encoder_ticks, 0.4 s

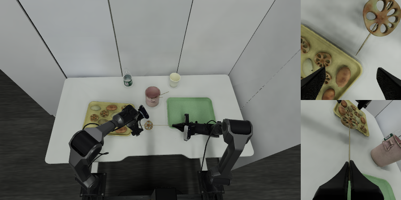R joints -5 115 -32 -81 -64 -27, 293 -135 67, 31 87 -39, 80 -2 59, 1. L joints -39 104 -68 10 54 19, 292 111 84, 13 5 -99, -88 -45 -14, 88. Camera -96 30 1034, 50 -2 -86, -2 -100 2
1986,3352,1683,1124,1319,1741,1,1609,3230,1279,2162,2662,2269,88

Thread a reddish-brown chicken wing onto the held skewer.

1986,3352,1683,1124,1319,1741,0,1660,3225,1302,2128,2662,2102,90
